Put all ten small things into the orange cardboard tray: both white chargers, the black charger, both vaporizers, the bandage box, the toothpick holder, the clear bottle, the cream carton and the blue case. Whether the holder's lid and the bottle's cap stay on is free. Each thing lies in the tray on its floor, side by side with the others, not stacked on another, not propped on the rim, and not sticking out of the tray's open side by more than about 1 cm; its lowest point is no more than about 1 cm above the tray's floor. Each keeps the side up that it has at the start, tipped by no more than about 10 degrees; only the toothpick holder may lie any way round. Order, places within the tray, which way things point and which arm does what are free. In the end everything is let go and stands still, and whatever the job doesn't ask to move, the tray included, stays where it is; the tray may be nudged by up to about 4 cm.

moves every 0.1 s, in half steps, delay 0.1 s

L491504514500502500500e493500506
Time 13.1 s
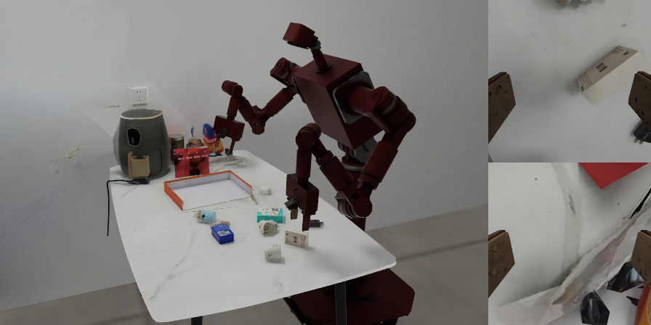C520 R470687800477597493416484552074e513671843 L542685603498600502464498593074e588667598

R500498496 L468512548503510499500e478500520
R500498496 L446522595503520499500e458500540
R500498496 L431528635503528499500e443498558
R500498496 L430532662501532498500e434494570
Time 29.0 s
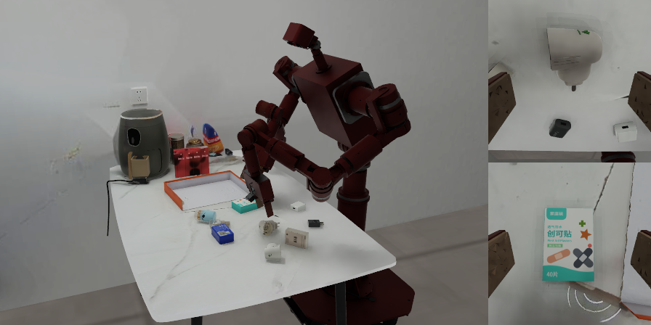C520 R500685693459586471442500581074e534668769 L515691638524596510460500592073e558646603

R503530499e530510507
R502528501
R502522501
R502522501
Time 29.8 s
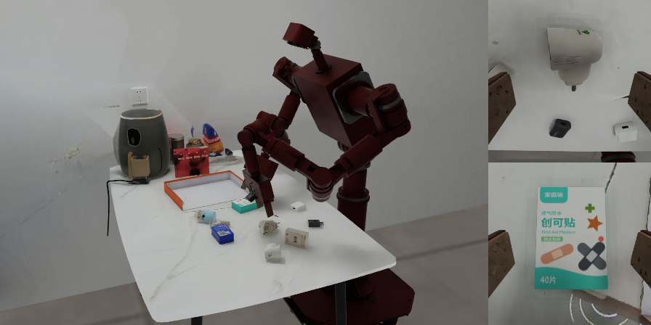C520 R501697692460587471442500582074e540672773 L515691638524596510460500592073e558646603

R503530499
R502524501
R501522503
R500524500
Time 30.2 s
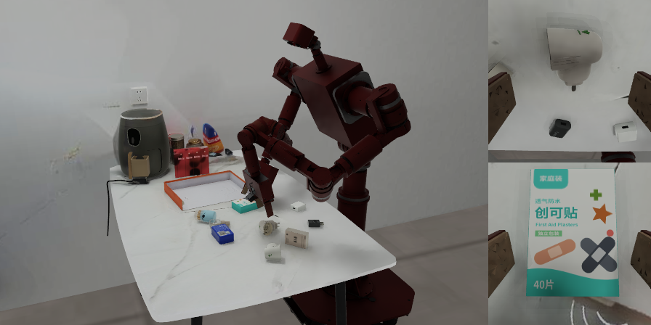C520 R501702692460587471442500582074e542673775 L515691638524596510460500592073e558646603

R500526500
R500524500
R500516500
R500514500
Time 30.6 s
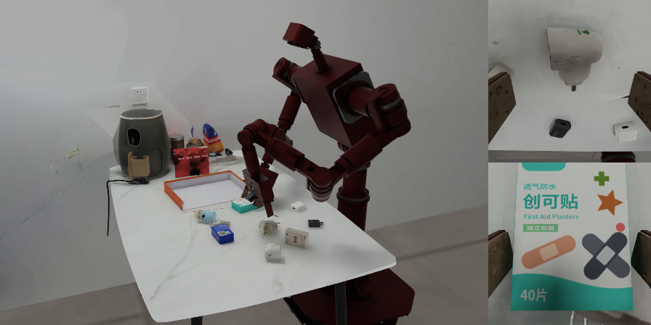C520 R501707692459587471442500582074e543674777 L515691638524596510460500592073e558646603

R500516500
R500510500
R500504500500500500483
R500502500500500500483
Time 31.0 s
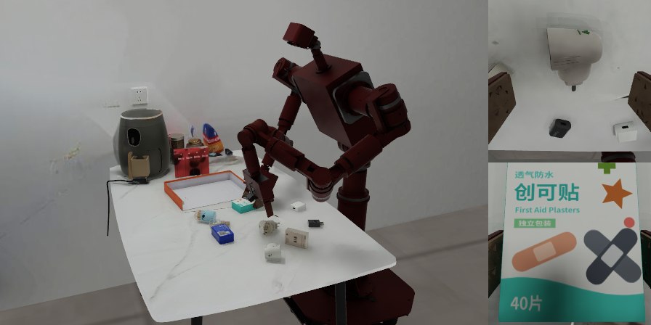C520 R501709692459587472442500582069e543675777 L515691638524596510460500592073e558646603

R500500500500500500493
hold
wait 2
R500488500500500500506
R500476500
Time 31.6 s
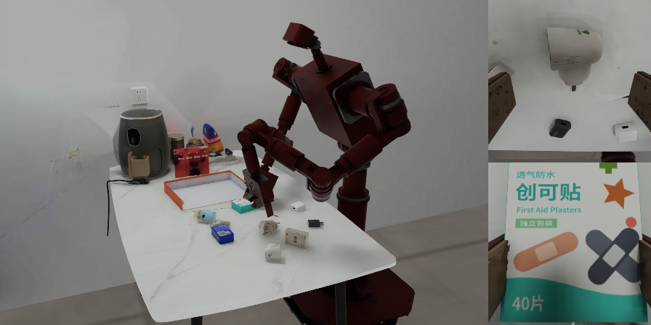C520 R501709692459587472442500582060e543675777 L515691638524596510460500592073e558646603

R500472500
R500470500
R500470500
R500484500
